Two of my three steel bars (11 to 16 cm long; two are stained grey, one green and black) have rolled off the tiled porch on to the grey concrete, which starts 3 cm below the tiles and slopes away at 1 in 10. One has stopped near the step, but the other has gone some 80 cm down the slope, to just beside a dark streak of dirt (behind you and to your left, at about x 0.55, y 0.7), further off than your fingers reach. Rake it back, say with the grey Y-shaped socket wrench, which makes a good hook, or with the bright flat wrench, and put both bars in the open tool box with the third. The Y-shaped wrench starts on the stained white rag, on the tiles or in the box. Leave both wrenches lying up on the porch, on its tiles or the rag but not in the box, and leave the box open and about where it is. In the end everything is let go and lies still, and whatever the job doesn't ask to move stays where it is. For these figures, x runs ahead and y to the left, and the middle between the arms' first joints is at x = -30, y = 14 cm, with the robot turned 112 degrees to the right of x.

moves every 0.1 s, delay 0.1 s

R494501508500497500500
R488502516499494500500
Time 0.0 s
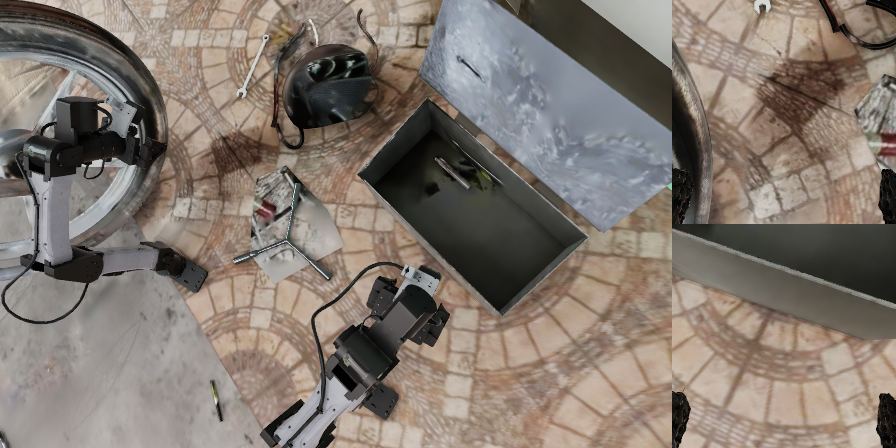C573 R485729256522589540587501451094 L332731349522588541587501451094

R476505528499490501494
R468507538498487501494
R455508545498484501491
R447509548498483500494
R439511545499485500492
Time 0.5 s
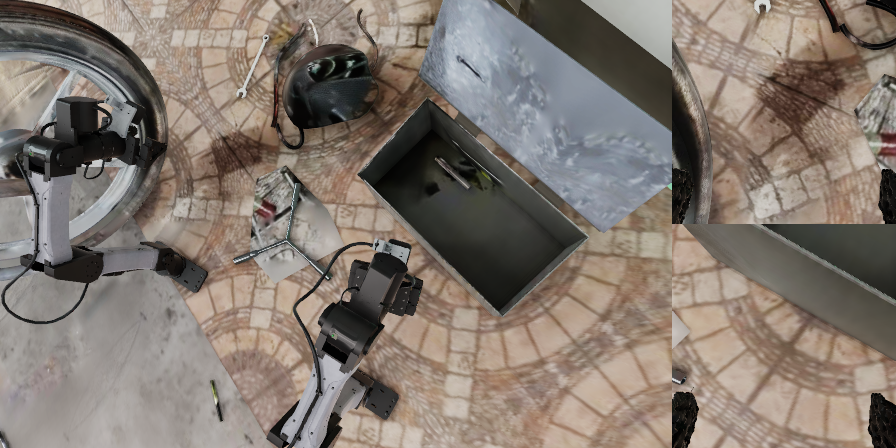C573 R468733271509591540597502474083 L332731349522588541587501451094

R437512541500488500495
R436519535501492502492
R436527530500496503494
R437537526500500504492
R437540525501503505495
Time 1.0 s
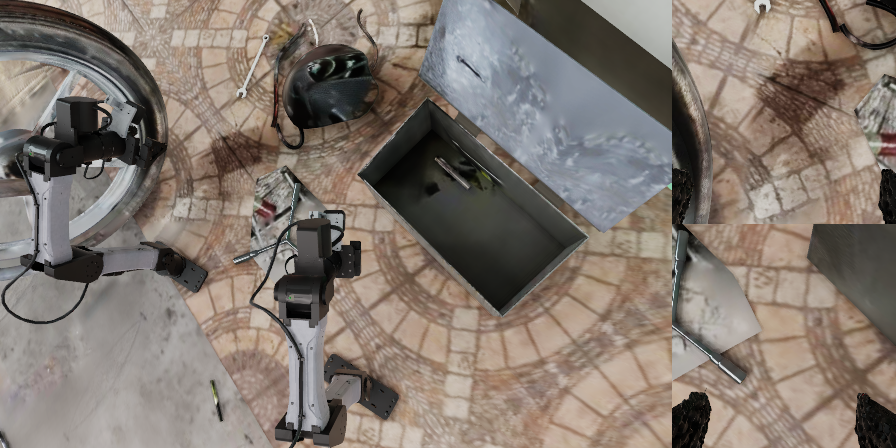C573 R438742283497592538600505496071 L332731349522588541587501451094

R437543521502507506493
R437543519503509508495
R437544514504510508493
R436544512504511508495
R443546515502511506492
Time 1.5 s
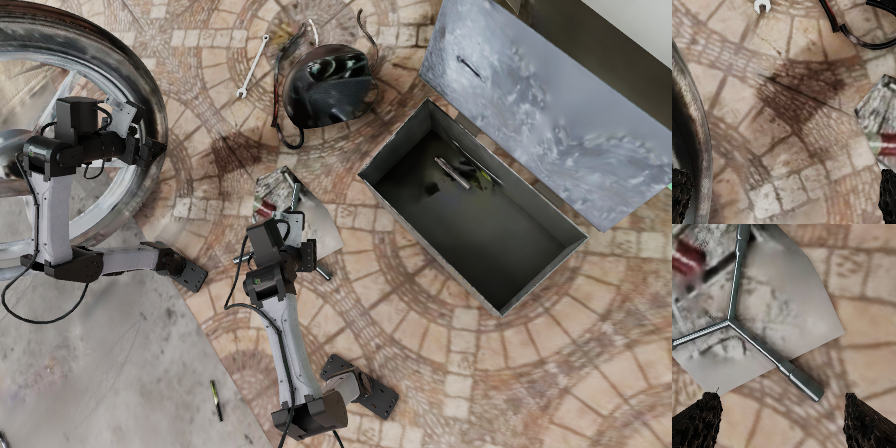C573 R411762285490593535599512495060 L332731349522588541587501451094

R449548520499511504494
R465549527497511501493
R476549530495510498495
R485538532497508496495
R488525534500507496500
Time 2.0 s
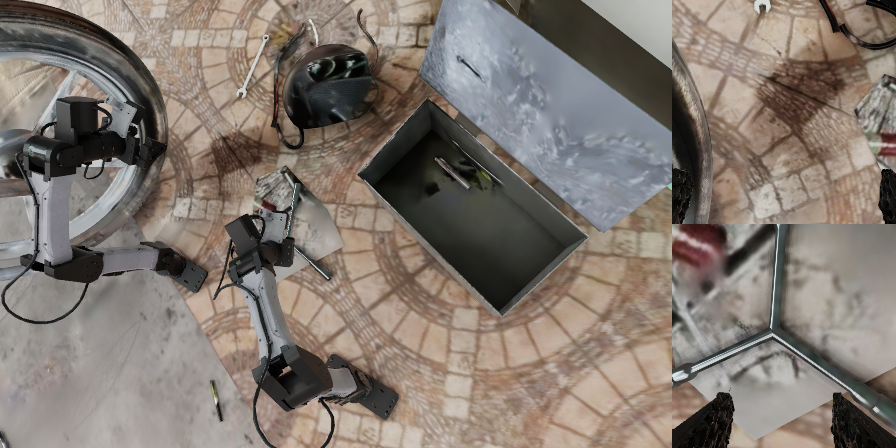C573 R396784292493596526598511486049 L332731349522588541587501451094

R491507525503505497500
R495499515504504498500
R499495504502502499500
R500496499500500499500
R500496499
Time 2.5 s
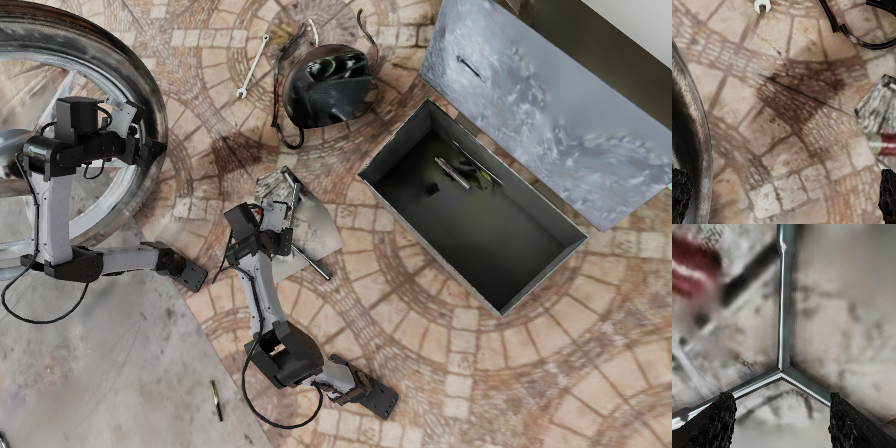C573 R394787297495596527598510483048 L332731349522588541587501451094

R500496499
R500496499
R500496499
R500496499
R500496499
R500497498
R501498497
R501499498
R501499498
hold
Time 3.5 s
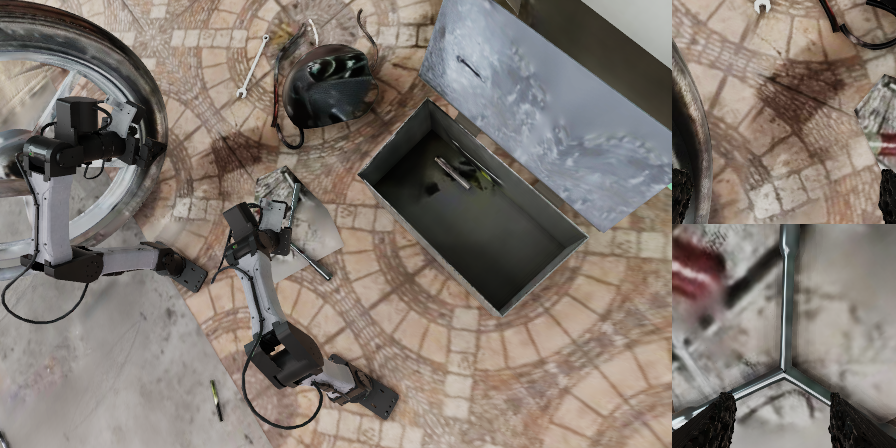C573 R394786297495596527598510483048 L332731349522588541587501451094

hold
hold
R501513502496501497500
R501526506491502494500
R501540511487503492500
R504551511484504490500
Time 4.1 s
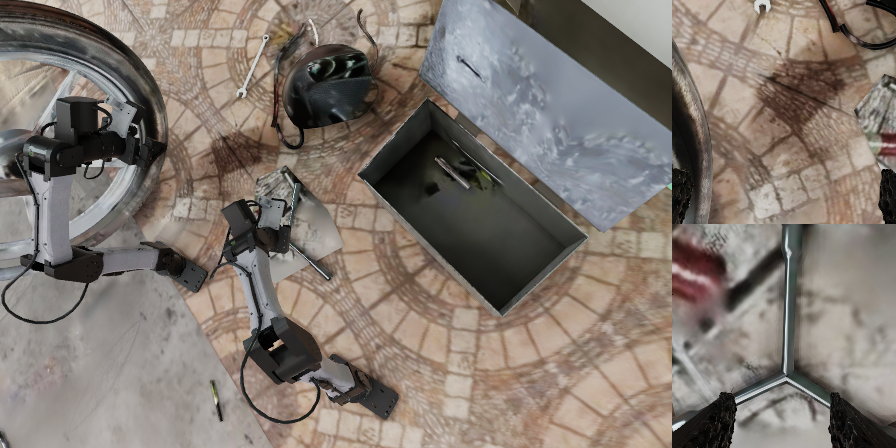C573 R392790301497597524598507483048 L332731349522588541587501451094

R507546507488504492500
R508536505493503495500
R509528500496503497500
R509527500498502498500
R510530499497502498500
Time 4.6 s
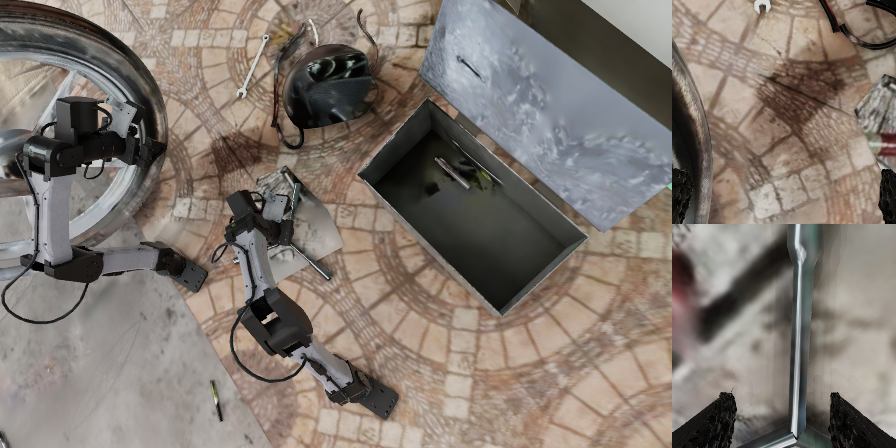C573 R392801303503599515598500482048 L332731349522588541587501451094

R512535497497502498500
R511530498497502498500
R510523498497502498500
R506511500499501499500
R503502501500501500500
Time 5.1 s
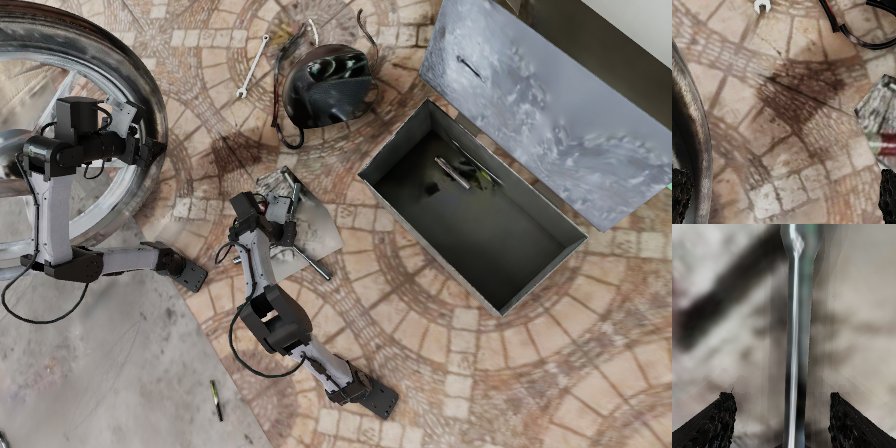C573 R392805302503599514598499482048 L332731349522588541587501451094

R503502501
R503503501
R503503502
R504503503
R504503503
R504503503
R503503503
R503503503
R503503503
R503503503
R503503503
R503503502
R503503501
R503503501
R503503501
R503503501
R503503501
R503503501
R502503501
R502503501
R502503500
R501503499
R501503499
R500503498
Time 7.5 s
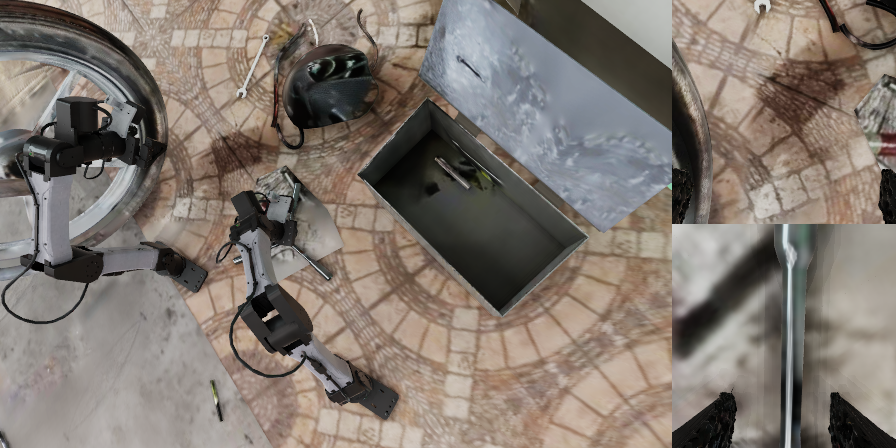C573 R393805303503599514598500481048 L332731349522588541587501451094

R500503498
R500502498
R500501498
R500501498499500500460
R500501498499500500460
R499501497499499500473
R498501496499499500492
R498501496499499500492
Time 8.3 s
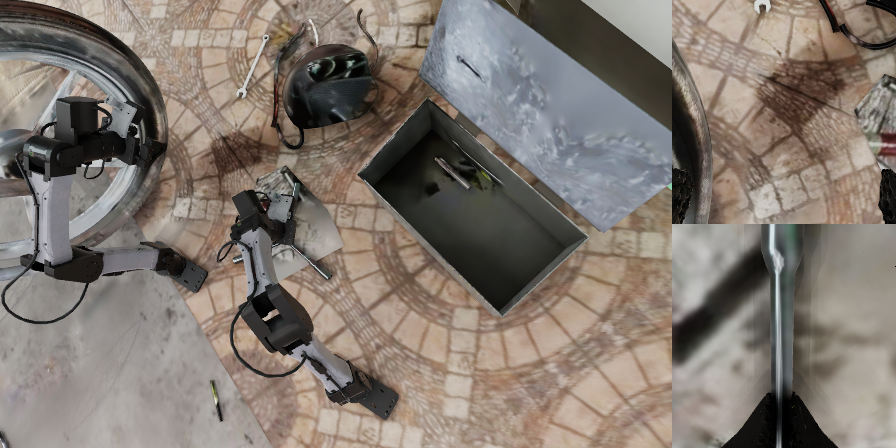C573 R394804303503599515598500480009 L332731349522588541587501451094

R498501496499499500492
R497490497501499500492
R496478499502499501492
R496462500504499501492
R495445503506499501492
R495429505509495502492
R496416506511492502492
R499425505510483502492
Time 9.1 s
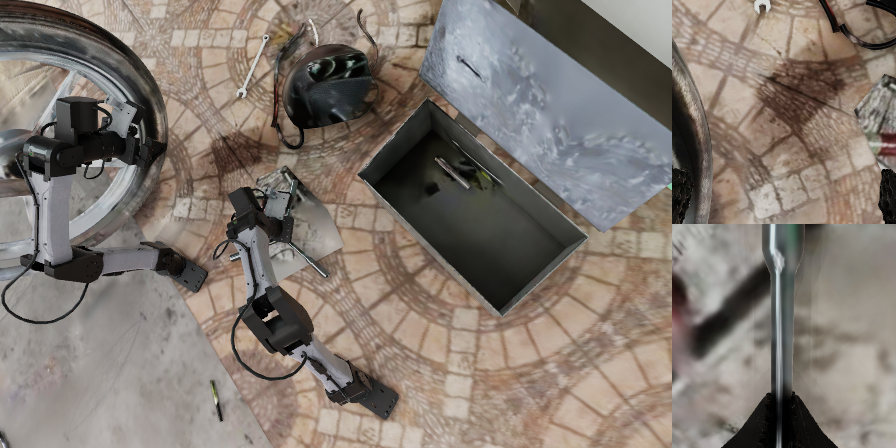C573 R393796305503598518598501481009 L332731349522588541587501451094

R501439503508475501492
R503458501506469500492
R504470500504466500492
R500473501503464501492
R498474500503463502492
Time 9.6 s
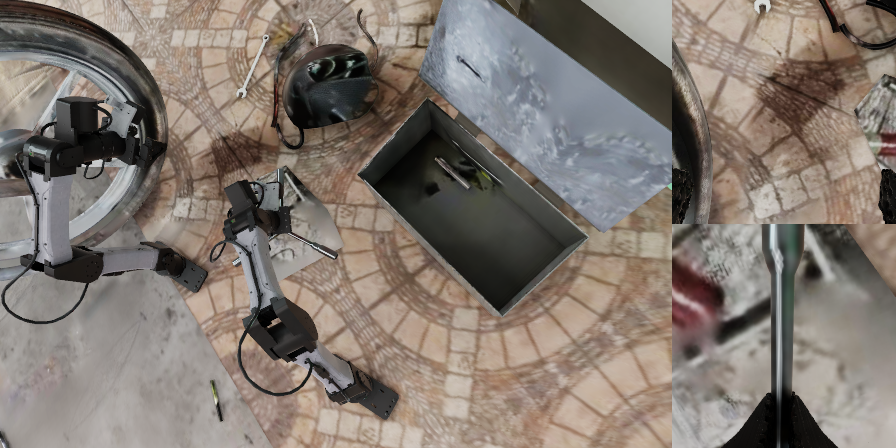C573 R396788308500598522599498510009 L332731349522588541587501451094

R496474499504462503492
R495474499504461503492
R494474500504461504492
R494474501504461504492
R494474501504461504492
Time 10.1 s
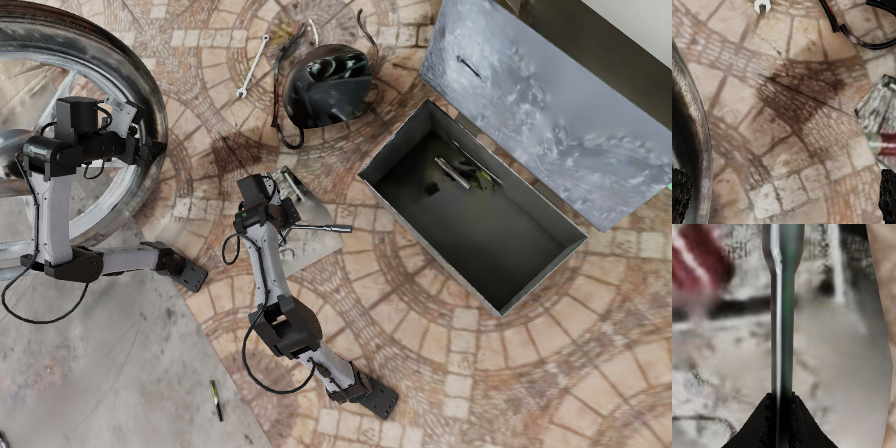C573 R399788310493598518587498548009 L332731349522588541587501451094

R493475502504461504492
R492477503504461504492
R492481502503461503492
R493487501501461503492
R494491499500461502492
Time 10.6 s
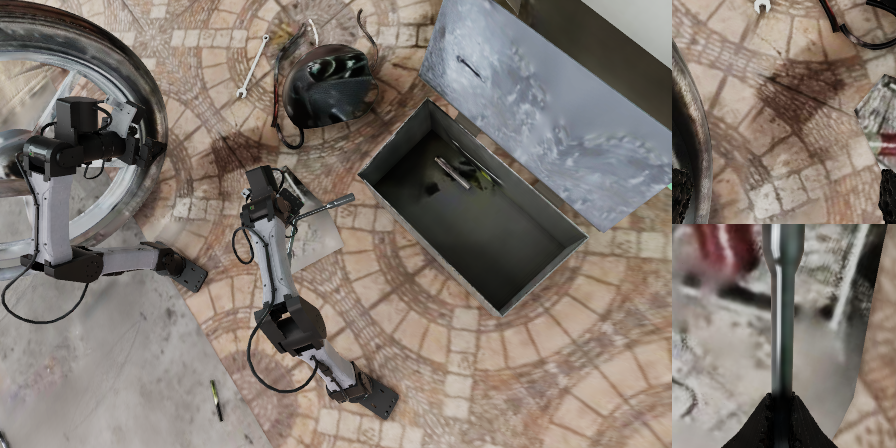C573 R401784313486597517561495579009 L332731349522588541587501451094

R494501497498462502492
R495508495498464501492
R493521493497473501492
R492530492496482500492
R491532492497489501492
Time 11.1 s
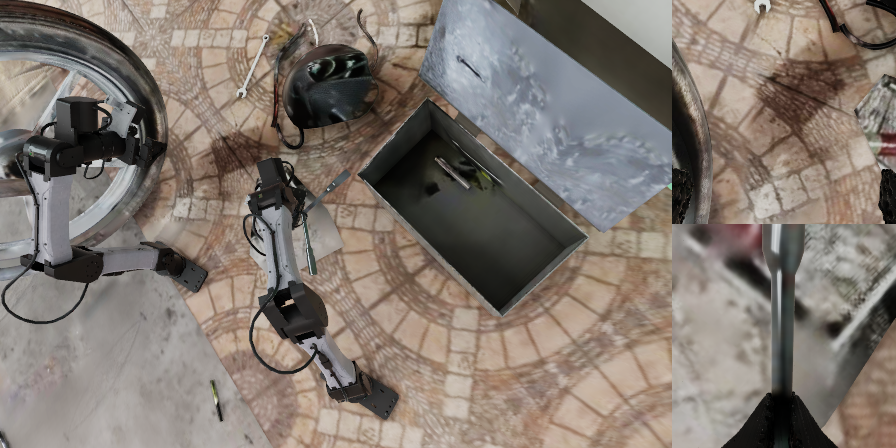C573 R403792314485599508532497595009 L332731349522588541587501451094

R491533493497492502492
R491528496499494503492
R490524499500495503492
R489512500501496504492
R489504500501496504492
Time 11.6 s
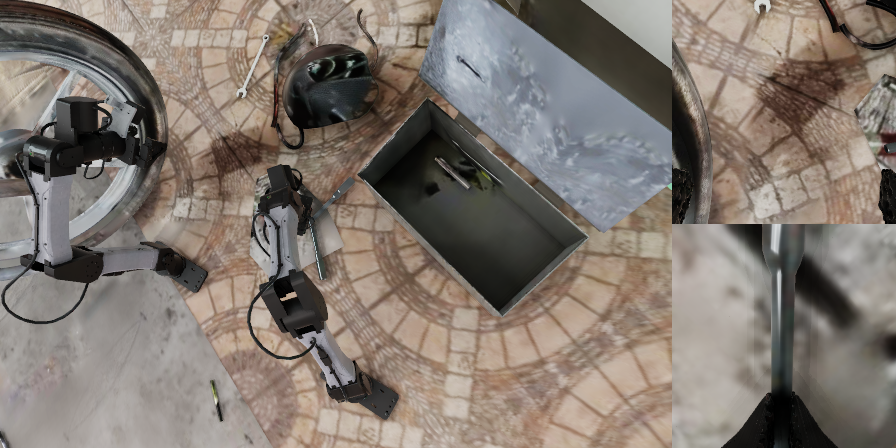C573 R403804312486599503529501596009 L332731349522588541587501451094

R491500499501497503539
R491500497500497503539
R492499496499497503527
R492500494498497503500
R492500494498497503500
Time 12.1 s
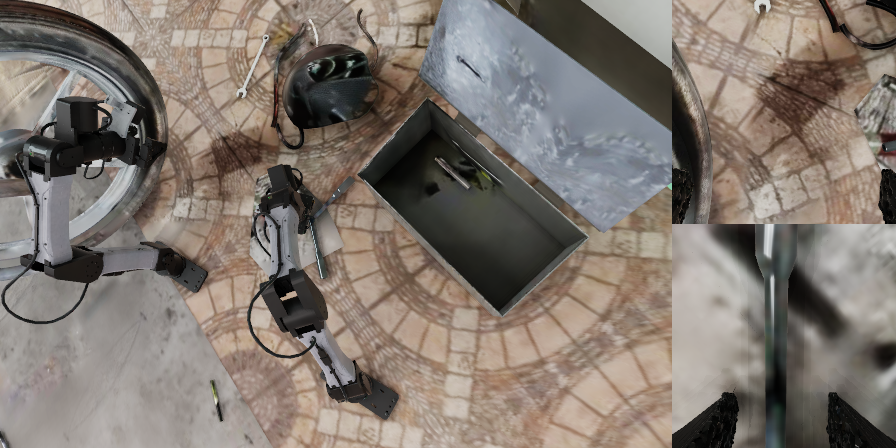C573 R403804313486599506529499596046 L332731349522588541587501451094

R492500494498497503500
R492490494499497504500
R491480493499496505500
R488460491500497507500
R484441490501497509500
R471427474502498511500 L509505503500504498500
R459420459503500512500 L518511505501509496500
R450426439502502511500 L536521508502518491493
R442439423499503510500 L551526509504526486493
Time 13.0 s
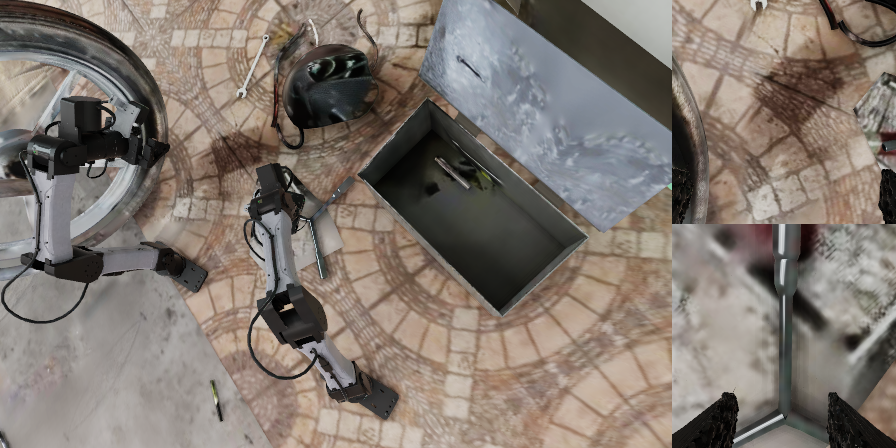C573 R397784309480597514530493595046 L335736350525589538585499447091

R446451416497505509500 L565528505508533480490
R454456417496508509500 L572526502512538476493
R465455419497510509500 L573522493515541473490
R471453420498511508500 L572516488517542471493
R478453419498512507500 L566512478519542469491
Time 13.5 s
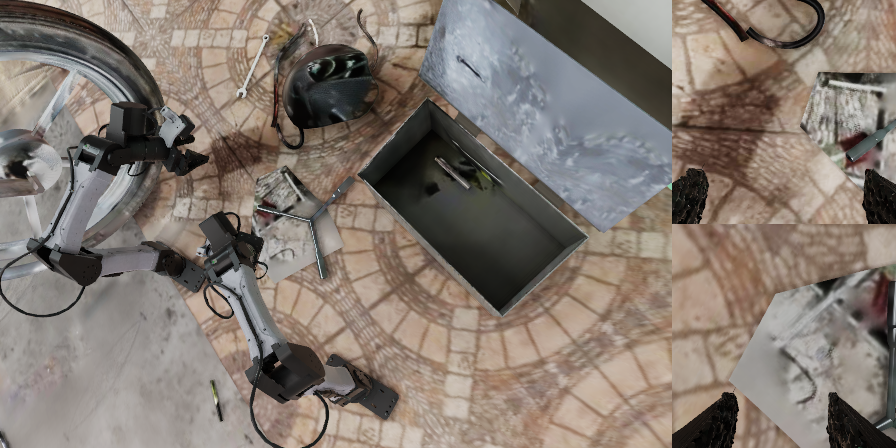C573 R377767279471595515533495594046 L357757348555581521555483418076

R483455418498513507500 L561510471519541468494
R486464415496516506505 L553508460520541467490
R488472414495518506505 L547505454520541465493
R485489415493523505500 L536507448520539465490
R482502419492527505500 L528509445520538465494
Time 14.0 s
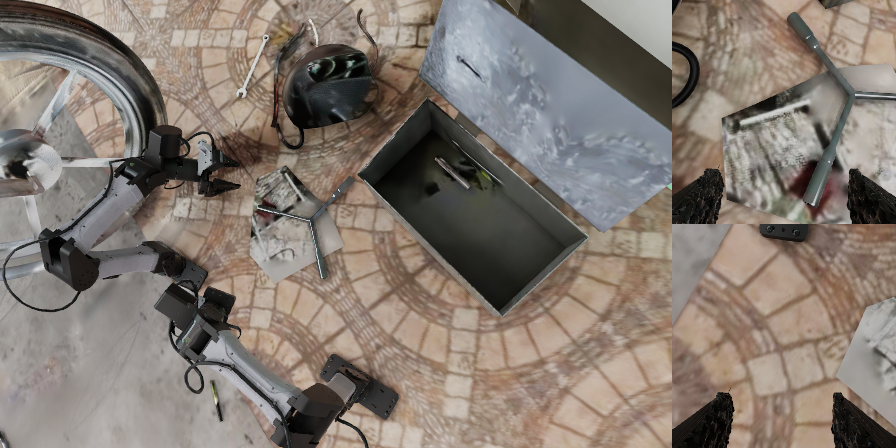C573 R366753245464592517543500590051 L374773331582558496508483402061

R478518425491531504500 L520516455518530470492
R474527433492534505500 L515522468516524474495
R471532439493536506500 L512522481512517480500
R468538441493536506500 L510523487509513484500
R471541439492536505500 L509506492508510487500
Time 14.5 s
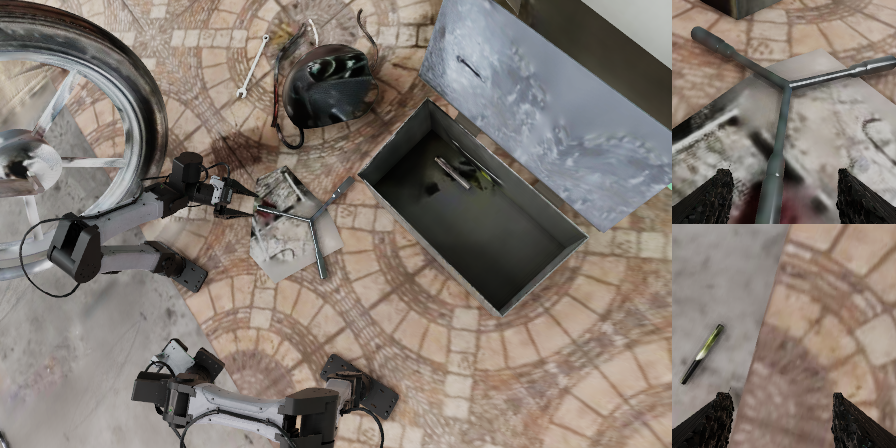C573 R357765213470594518568508573051 L377789317589541479481493402054

R474540436492535506500 L508495496507507489500
R479541438493534505500 L506487501506504492500
R481542440494532503500 L504489502504502495500
R480544457497528500500 L502491500502502496500
R476544472500523498500 L502492500501502497500
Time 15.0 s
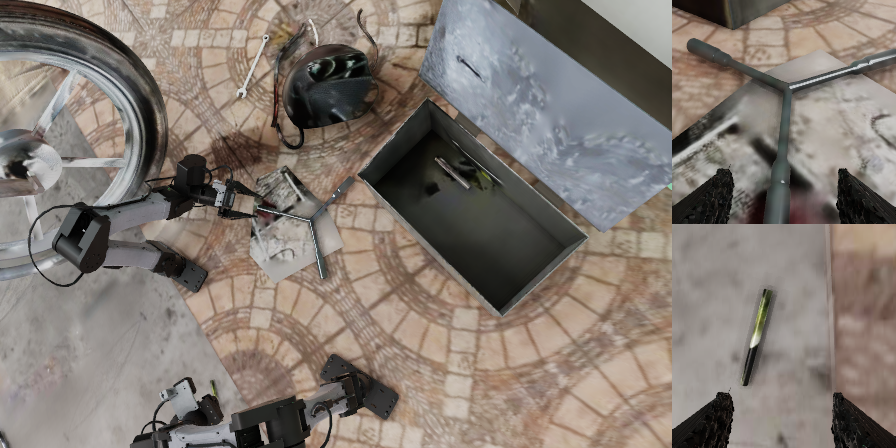C573 R349785188481596520588508546051 L378789318591537480478499402054

R474536491502518499500 L502492499501502497500
R475528501504514500500 L502492499501503497500
R484513503504509501500 L502492499501502497500
R490501502503505502500 L502492499501502497500
R500495500502502501500 L502492499501502497500
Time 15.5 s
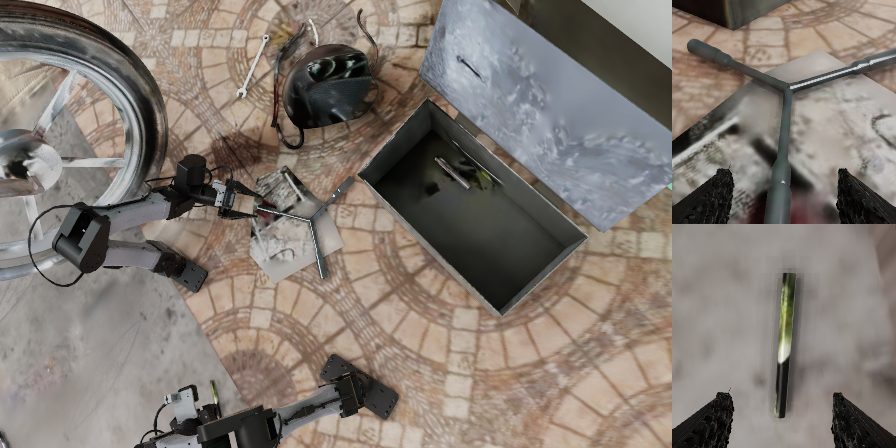C573 R341798185486596524595506532051 L378789318591537480478500402054

R505494498500500499500 L502492499501502497500
R505495498 L502492499501502497500
R505495499 L502492499501502497500
R505495498 L502492499501502497500
R505495498 L502492499501502497500
R505495499 L502492499501502497500
R505495499 L502492499501502497500
R505495498 L502493500501502497500
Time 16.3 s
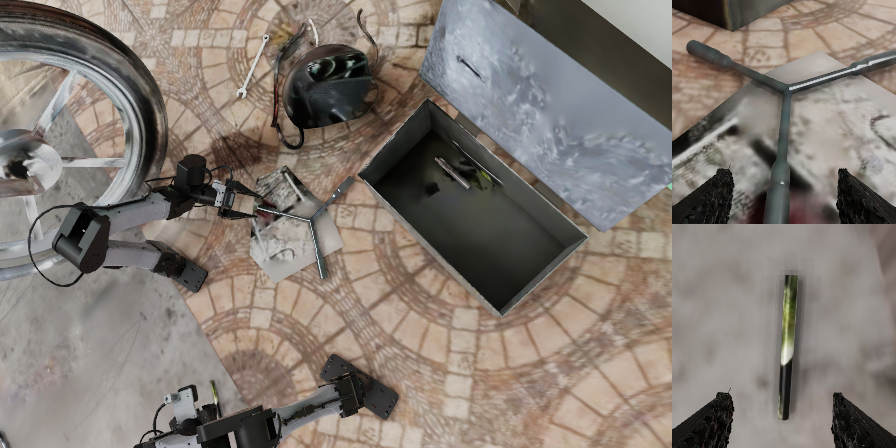C573 R341798185486596524595506532051 L379788318591536479478500403054

R505495498 L502495501
R505495499 L501496502
R505495499 L501497502
R505495498 L501497502
R505495498 L502498502
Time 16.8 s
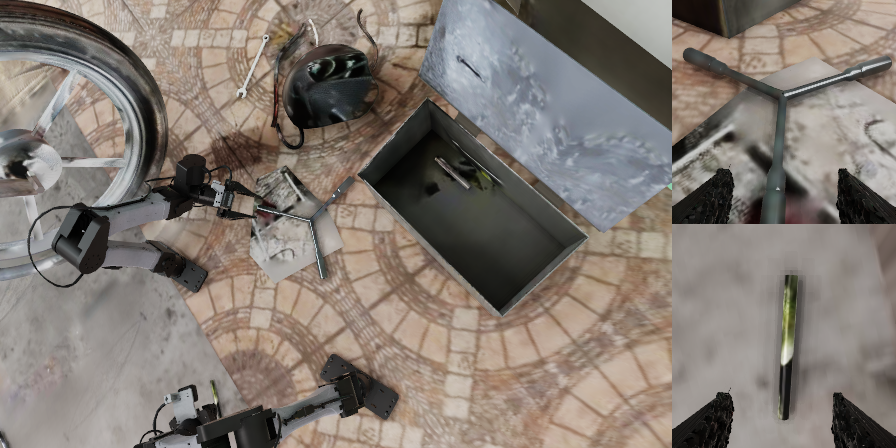C573 R341798185486596524595506532051 L379788317591535478476500403054

R505495499 L501498503
R505495499 L501498503
R505495499 L501498503
R505495498 L502498502
R505495498 L502498502
R505495499 L501498503
R505495499 L508499507503501503500
R505495499 L515499510505503506500
R505495499 L528502514508506512500
R505495499 L534512515509507519500
R505495499 L538523510512509528500
R504495499 L538528506515511533500
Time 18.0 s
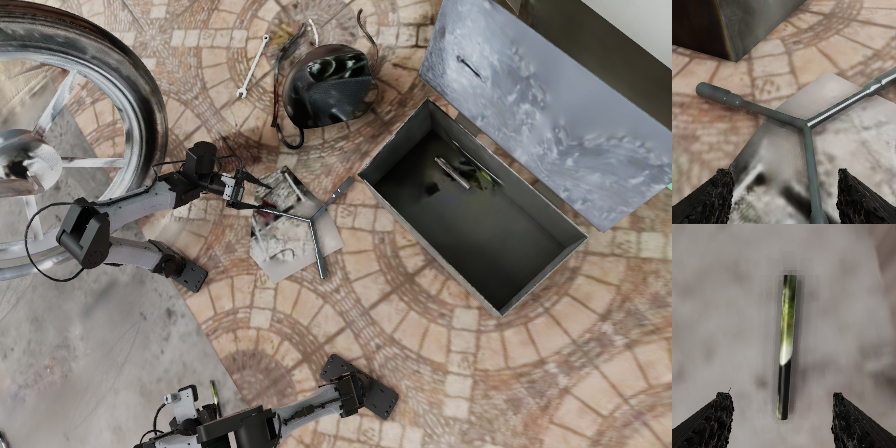C573 R342798185487596524595505532051 L393781322586543474465513407054

R503495499 L534529497518515537500
R501495499 L527531492520518539500
R500495499 L515531484521520540500
R499495499 L505531480522522541500
R499495499 L494528476523524540500
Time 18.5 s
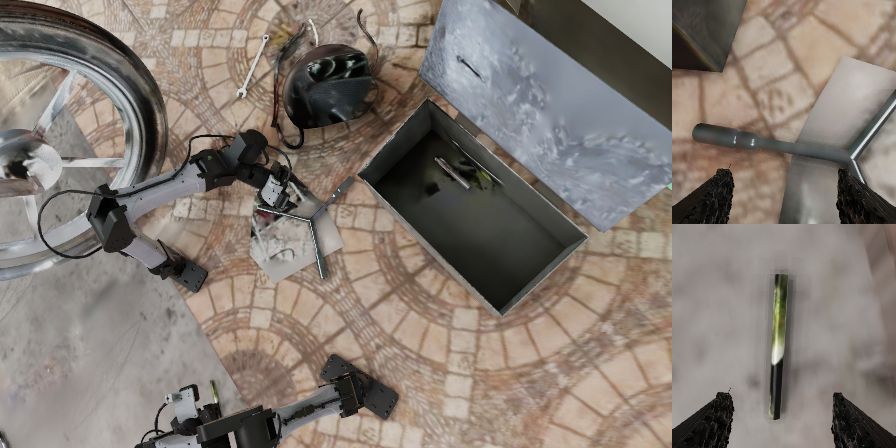C573 R342798186488596525595503532051 L414780319562574472438524425054

R499495499 L488525476524526540500
R499495499 L480521476524528539500
R499495499 L475517476524529539500
R499495499 L469528480522527536500
R499495499 L466539484520525534500
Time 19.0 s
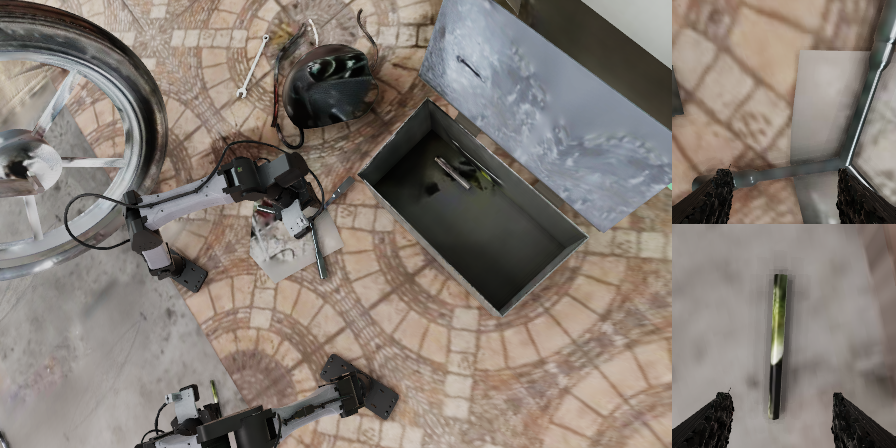C573 R343798186488596525595503532051 L420778306530594482411521460054

R499495499 L465555495514516528500
R499496499 L470563504510509522495
R499497499 L475558509507504516495
R499498499 L482553510505502513500
L489545509505501509500
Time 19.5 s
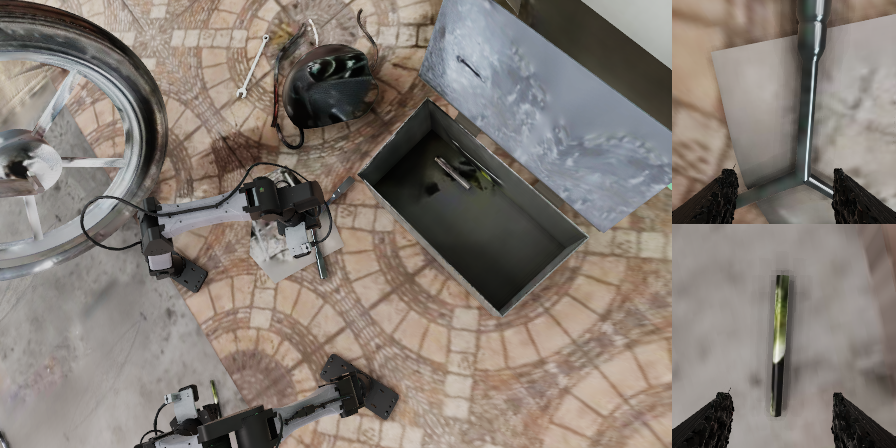C573 R342797186488596524595504532051 L414792302511599488403508475049

L490540509504501508500
L487544508505502509500
L487548508506503510500
L485543507505502511500
L485535507505501511500
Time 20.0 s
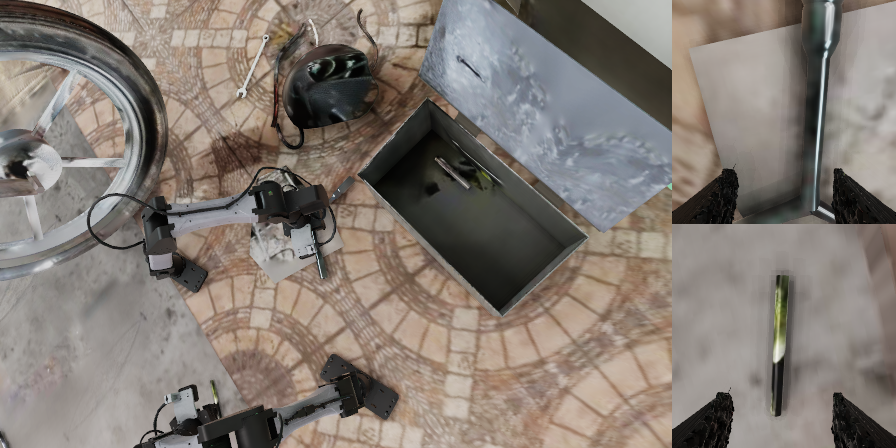C573 R342796186487596524595504532051 L415801303511599490403509477049

L485522507503500509500
L485514506502499508500
L484514505501499508500
L484514504501499509500
L485514503501499509500
L484514503501499509500
L484514504501499509500
L484514504501499509500
L484514504501499509500
L484514503501499509500
L484514503501499509500
L485514503501499509500
L485514504501499508500
L485514503501499508500
L485514503501499508500
L500500500500500500500
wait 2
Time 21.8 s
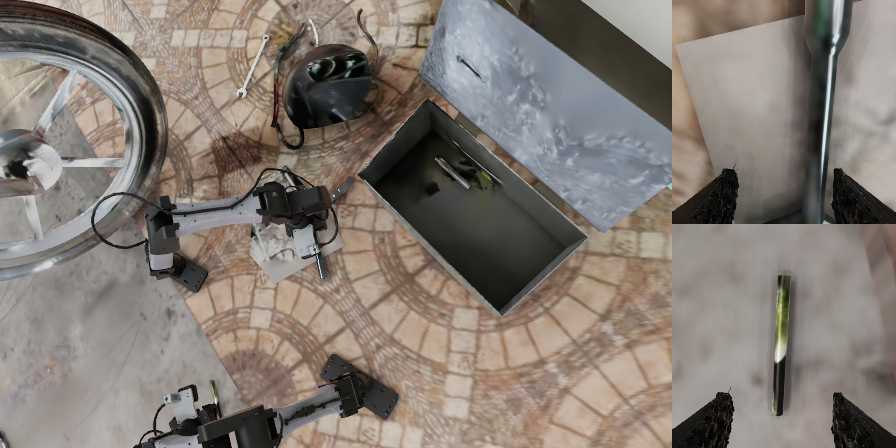C573 R342796186487596524595505532051 L416802304512599491403509477049

hold
L498501500
L498501500
hold
L499500500
L500500500
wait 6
L497502500
